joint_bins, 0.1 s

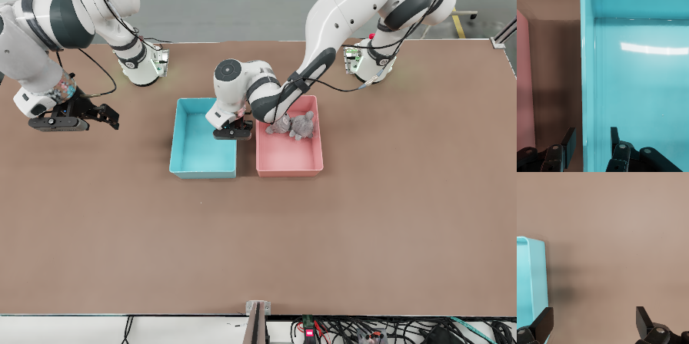R joints 13 -19 -6 -139 -2 121 9, 439 -472 273, 0 -1 -100, 1 -100 1, 86. L joints -37 44 -28 -90 23 131 -72, 367 -87 80, 1 -7 -100, 1 -100 7, 38. Camera 826 24 936, -34 -2 -94, 0 100 -2

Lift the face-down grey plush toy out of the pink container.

128 129 128 128 128 128 128 255 128 128 128 128 128 128 128 113
